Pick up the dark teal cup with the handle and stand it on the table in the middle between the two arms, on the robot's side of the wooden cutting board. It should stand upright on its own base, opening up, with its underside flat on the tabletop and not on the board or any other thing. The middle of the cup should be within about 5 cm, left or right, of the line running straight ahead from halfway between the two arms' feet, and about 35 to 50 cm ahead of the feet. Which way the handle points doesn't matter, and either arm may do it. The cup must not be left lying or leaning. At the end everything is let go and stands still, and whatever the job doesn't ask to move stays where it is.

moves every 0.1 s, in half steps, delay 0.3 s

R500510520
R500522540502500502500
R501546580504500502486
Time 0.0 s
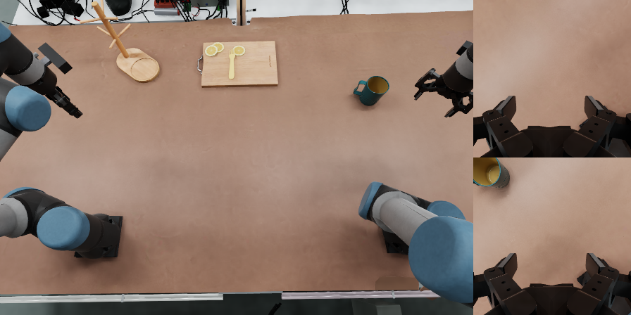C568 R637683360500600496576497435085 L374676360503600503574500433085

R501562606504500504486
R501580626504500504476
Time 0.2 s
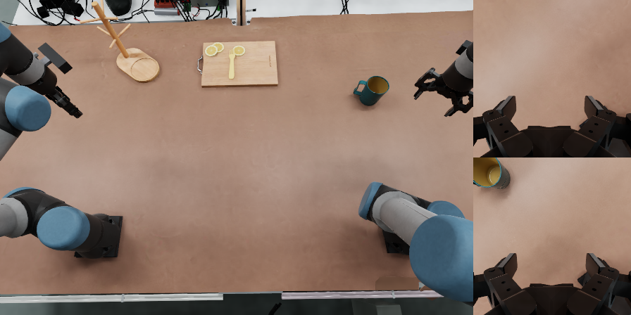C568 R637684362500600496576497435085 L374676360503600503574500433085

R501584628504500504489
R501590626506500504479
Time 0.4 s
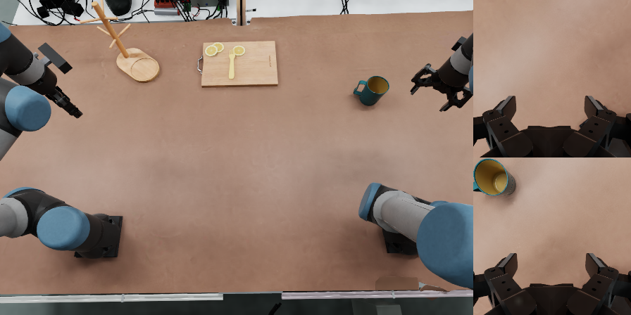C568 R638687370499600498576499435078 L374676360503600503574500433085

R499594622506500504489
R499600612506500504487
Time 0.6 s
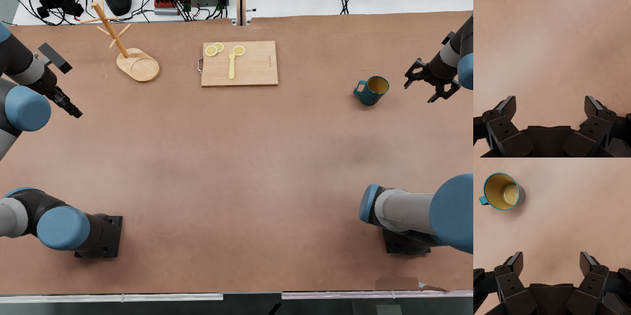C568 R638695381498600499576501435065 L374676360503600503574500433085

R499604602
R499588570502500504500
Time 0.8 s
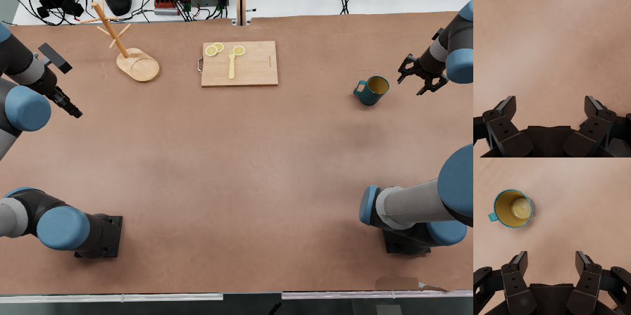C568 R638703393497600501576503435055 L374676360503600503574500433085

R498570546
R498536516
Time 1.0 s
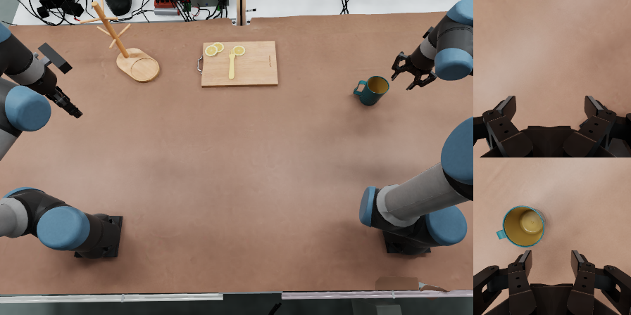C568 R639712403496600503576505435048 L374676360503600503574500433085

R498520506
R498504498
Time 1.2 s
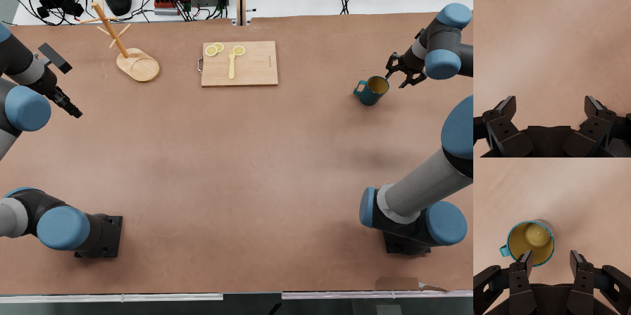C568 R639719410495600504576506435047 L374676360503600503574500433085

R498504498
R498504498
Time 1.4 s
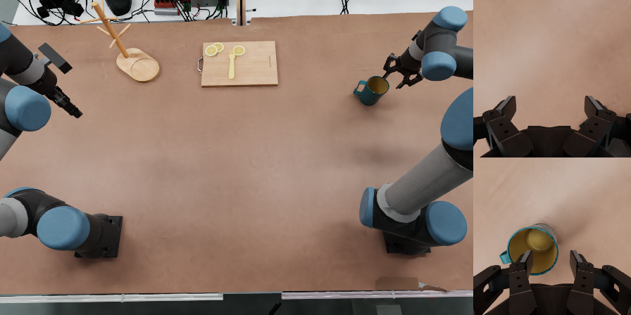C568 R639722412495600504576507435047 L374676360503600503574500433085

R498504498
R498502498
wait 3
R500520492
R502538488
R500558490
R500564496
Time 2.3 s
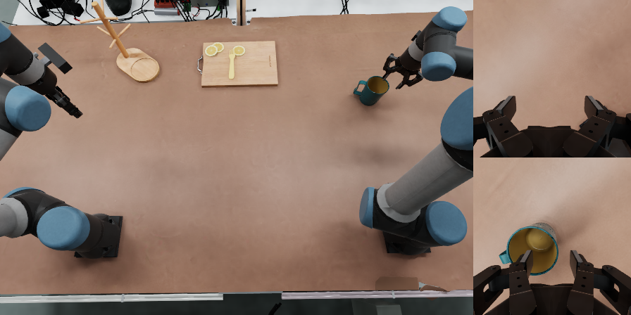C568 R638723411495600504576507435047 L374676360503600503574500433085

R500556500
R500544500
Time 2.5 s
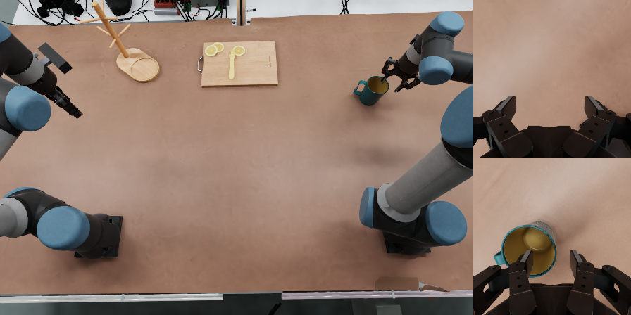C568 R638727410495600504576507435047 L374676360503600503574500433085

R500528502502500500478
R500524502502500500478
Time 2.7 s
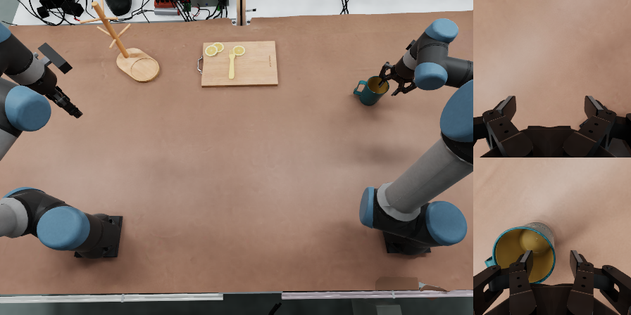C568 R638733410494600504576507435047 L374676360503600503574500433085

R500512502500500500460
R500506500500500500469
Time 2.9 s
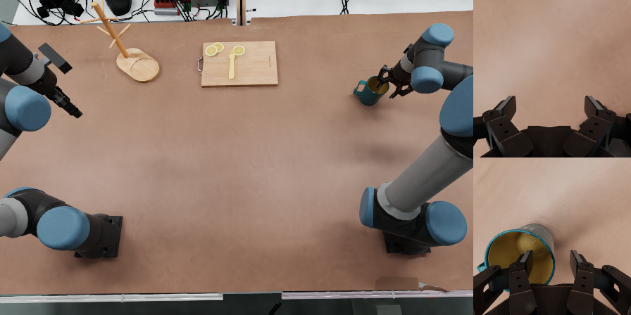C568 R638736410494600504576507435046 L374676360503600503574500433085

R500498500500500500475
R502498500500500500490
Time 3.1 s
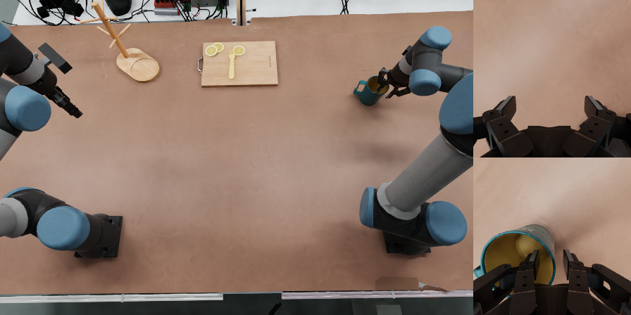C568 R638738410494600505576507435028 L374676360503600503574500433085

R502498500500500500494
R502498500500500500494
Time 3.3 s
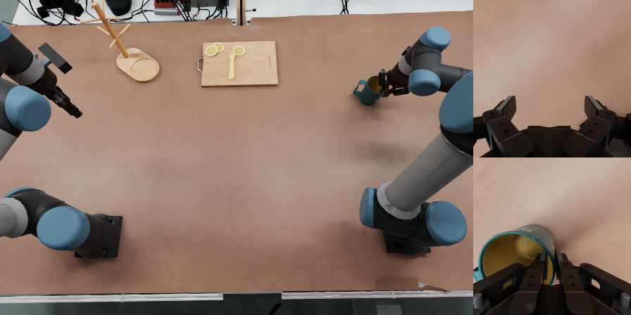C568 R638738410494600504576507435008 L374676360503600503574500433085

R502498502500500500494
hold
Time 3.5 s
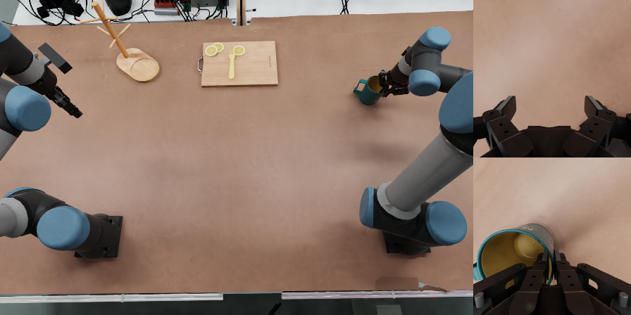C568 R638738410494600504576507435006 L374676360503600503574500433085

hold
hold
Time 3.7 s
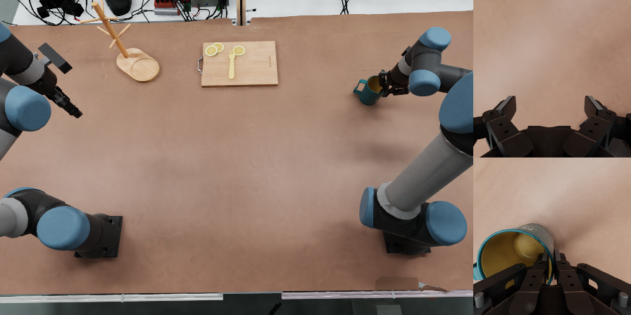C568 R638738410494600504576507435006 L374676360503600503574500433085

hold
R502486500
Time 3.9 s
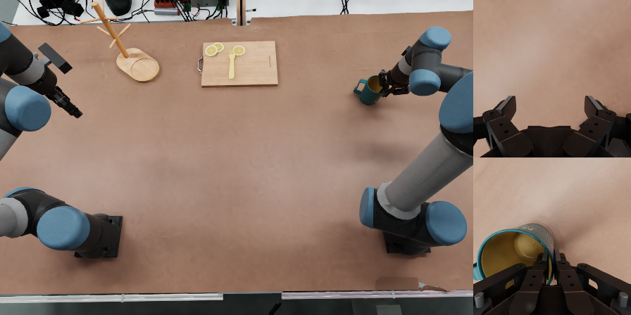C568 R638738410494600504576507435006 L374676360503600503574500433085

R500474500
R490454498
R478444496
R470452494
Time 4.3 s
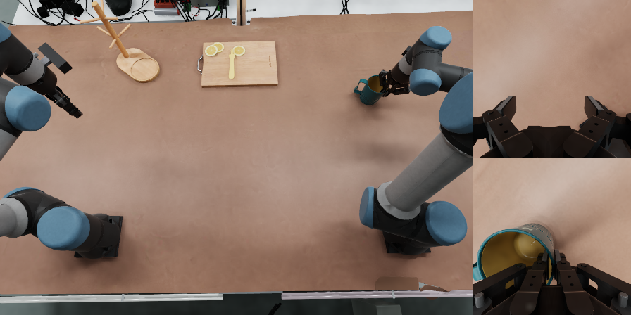C568 R638737410494600504576507435006 L374676360503600503574500433085

R470466494
R480484496
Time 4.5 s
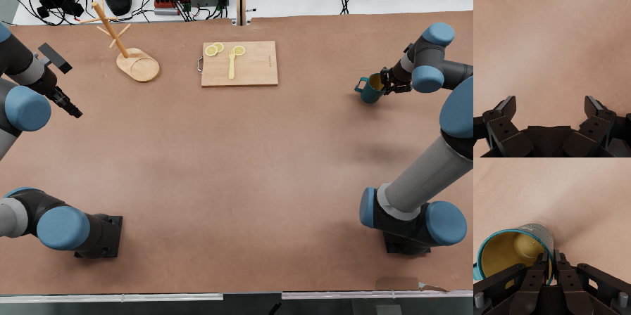C568 R637733410494600504576507435006 L374676360503600503574500433085

R492492500
R498498500
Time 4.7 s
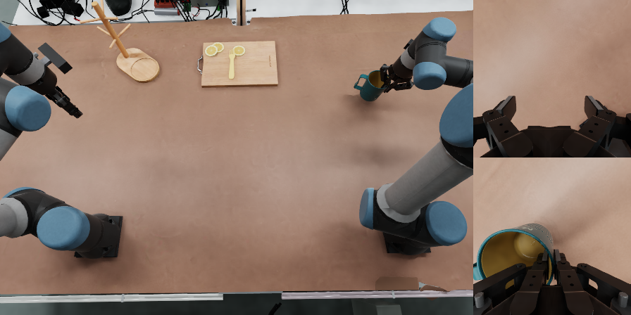C568 R635729409494600504576507435006 L374676360503600503574500433085

hold
hold
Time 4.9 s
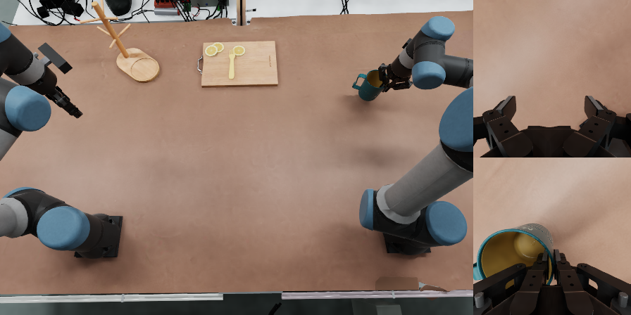C568 R633728409494600504576507435006 L374676360503600503574500433085

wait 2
R482492496
R462484492
R422482481
R394484473
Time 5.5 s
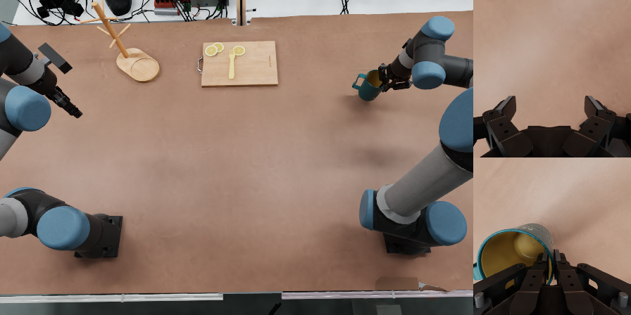C568 R633728409494600504576507435006 L374676360503600503574500433085

R370490465
R364494463
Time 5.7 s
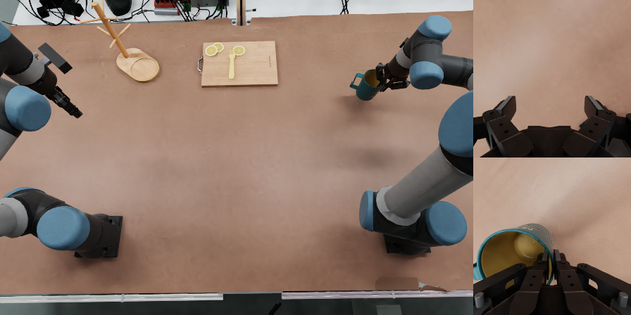C568 R628726408494600504576507435006 L374676360503600503574500433085

R360500463
R360502463
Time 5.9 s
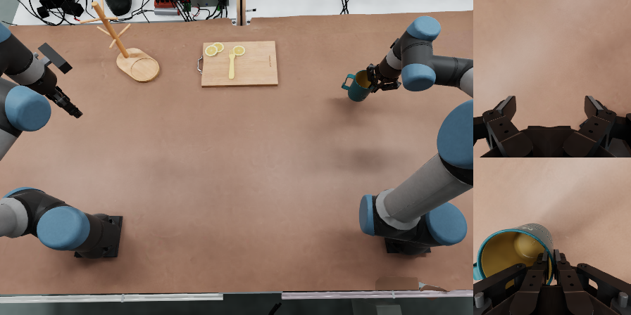C568 R618725406494600504576507435006 L374676360503600503574500433085

R360502463
R360502465
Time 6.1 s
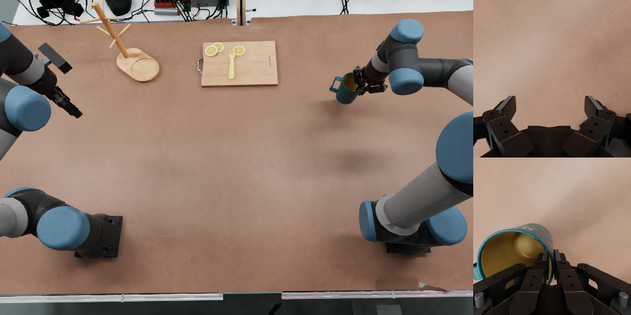C568 R605724402494600504576507435006 L374676360503600503574500433085

R360502467
R360502467
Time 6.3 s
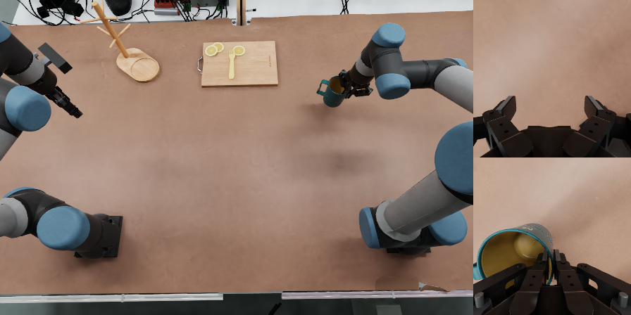C568 R593724399494600504576507435006 L374676360503600503574500433085

R360502465
R358502465
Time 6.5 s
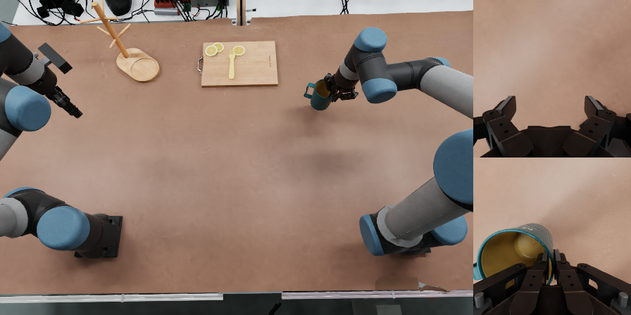C568 R580724396494600504576507435006 L374676360503600503574500433085

R360504465
R360504465
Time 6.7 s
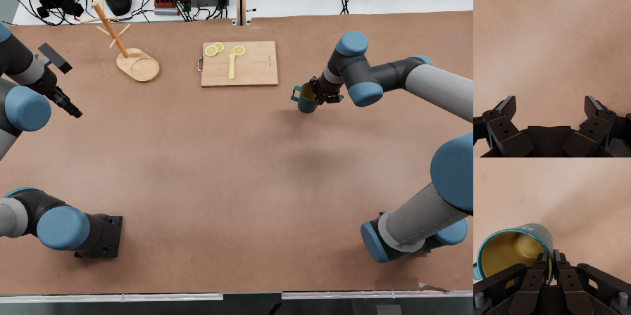C568 R567724392494600504576507435006 L374676360503600503574500433085

R360506465
R360508465
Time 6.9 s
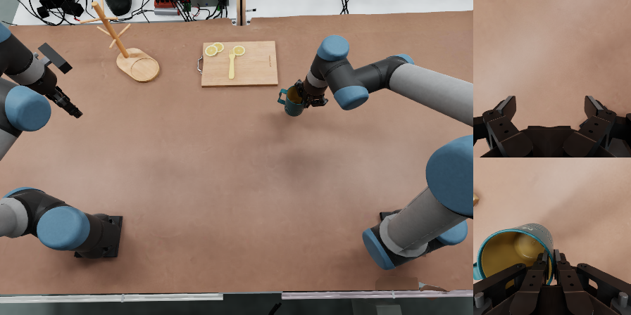C568 R554724389494600505576508435006 L374676360503600503574500433085

R368520467
R376530467
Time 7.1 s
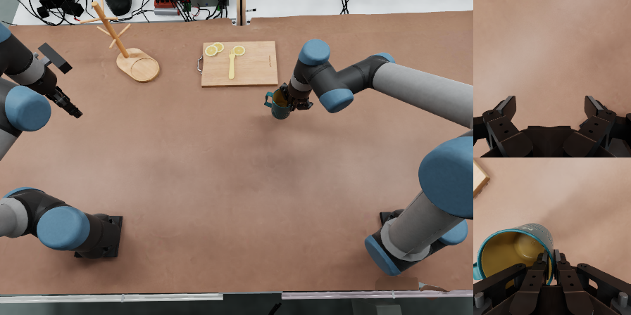C568 R541724386494600505576508435006 L374676360503600503574500433085

R408542475
R434546483
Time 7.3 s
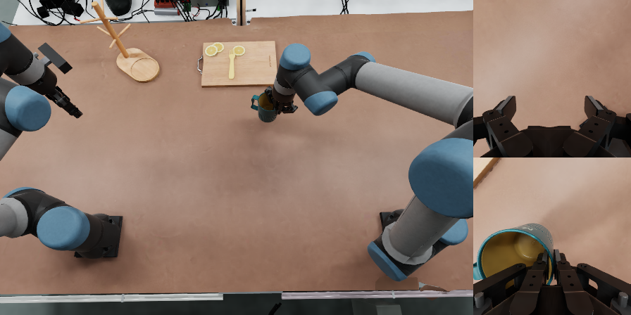C568 R528724383494600505576508435006 L374676360503600503574500433085

R468548492
R482542496
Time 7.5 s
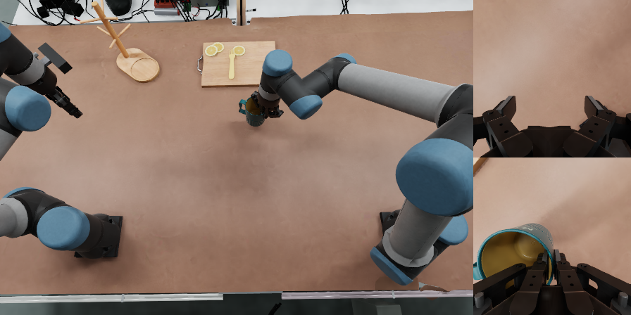C568 R517727380494600504576507435006 L374676360503600503574500433085

R496534500
R500528500
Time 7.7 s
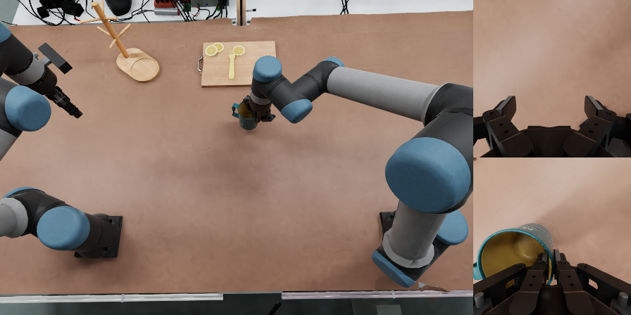C568 R512731379494600504576507435006 L374676360503600503574500433085

R502520498
R502516498
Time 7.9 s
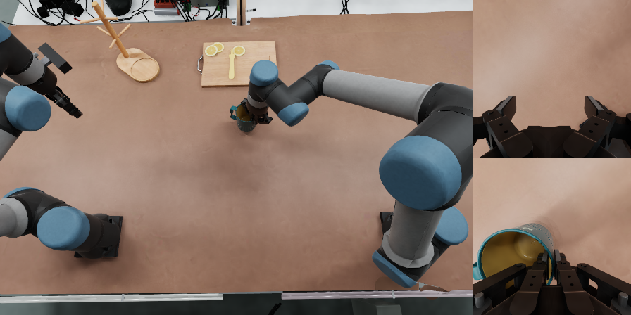C568 R511734379494600504576507435006 L374676360503600503574500433085

R502514498
R502514498
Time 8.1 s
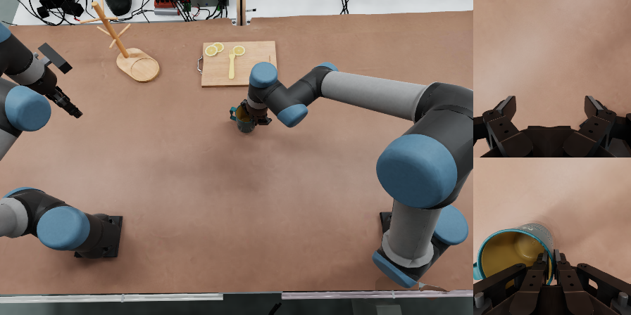C568 R511736379494600504576508435006 L374676360503600503574500433085

R502510498
R502508500
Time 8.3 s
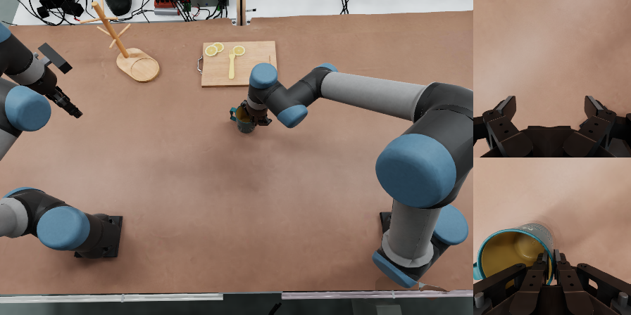C568 R511737379494600504576508435006 L374676360503600503574500433085

R502508498
R502508498
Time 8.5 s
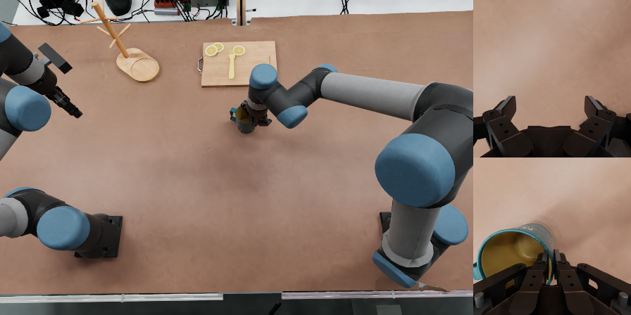C568 R511737379494600504576508435006 L374676360503600503574500433085

R502506500
R500504500
hold
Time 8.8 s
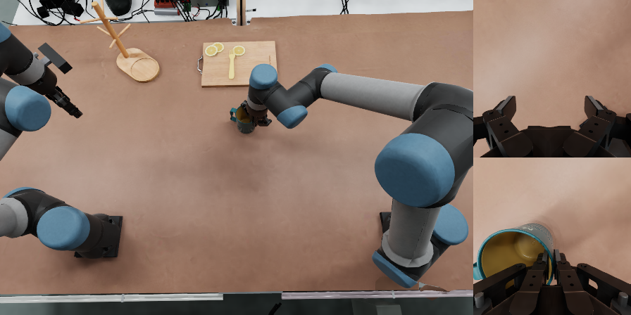C568 R511737379494600504576507435006 L374676360503600503574500433085

hold
R500500500500500500524
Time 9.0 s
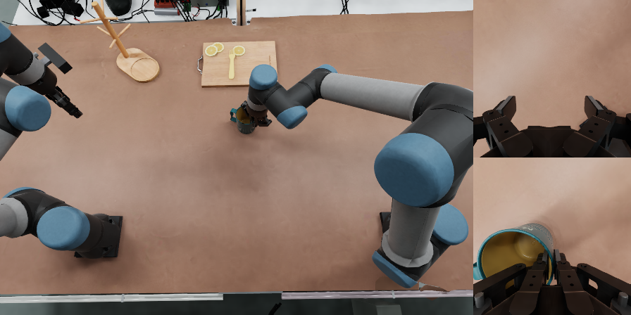C568 R511738378494600504576507435006 L374676360503600503574500433085

R500500500500500500524
R500500500500500500540
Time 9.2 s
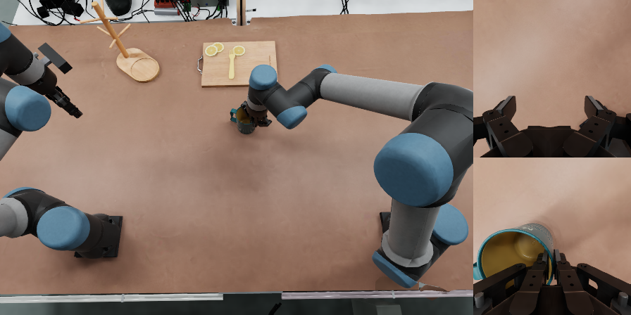C568 R511738378494600504576507435006 L374676360503600503574500433085

R500500500500500500530
R502484500500500500534
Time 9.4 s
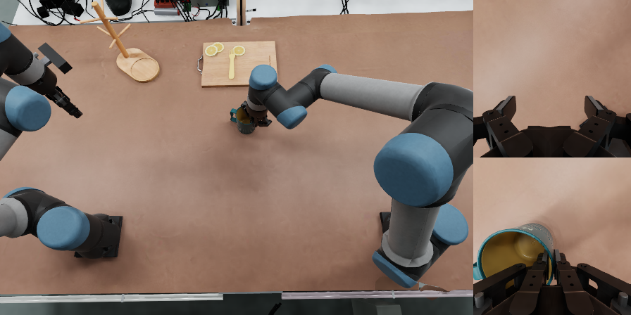C568 R511738378494600504576507435011 L374676360503600503574500433085

R502466500500500500521
R504432498500500500538
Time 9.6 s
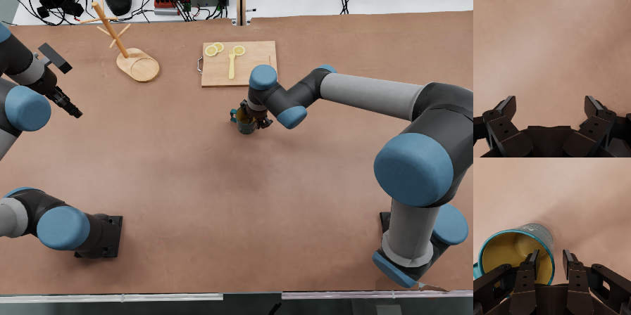C568 R511738378494600504576507435036 L374676360503600503574500433085

R504408496502500500527
R520398482502500500521
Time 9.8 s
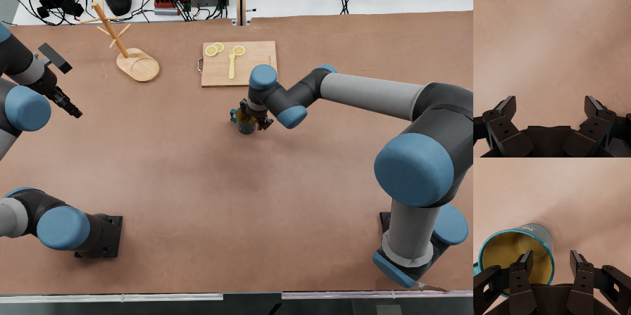C568 R511737378494600504576507435052 L374676360503600503574500433085

R534404470502500500510
R536430466
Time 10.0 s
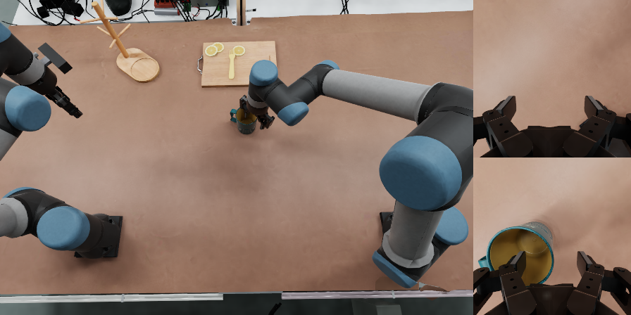C568 R511731378495600504576506435069 L374676360503600503574500433085

R530452472
R518478484
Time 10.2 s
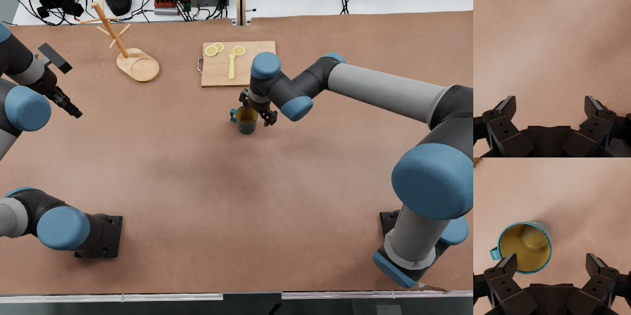C568 R513722376495600504576507435085 L374676360503600503574500433085

R510488492
R502496500
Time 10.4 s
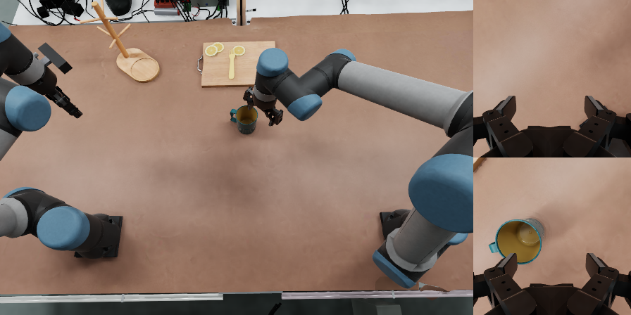C568 R516716373495600505576507435085 L374676360503600503574500433085

R502496500
R502496500
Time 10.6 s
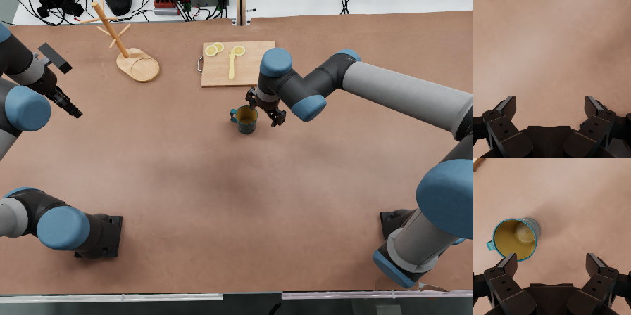C568 R518715372495600505576507435085 L374676360503600503574500433085

hold
hold
hold
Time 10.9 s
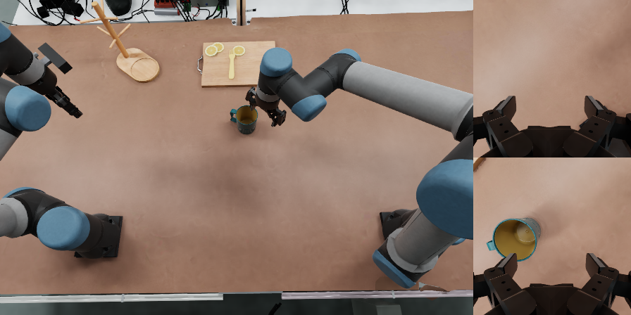C568 R518715372495600505576507435085 L374676360503600503574500433085

hold
hold
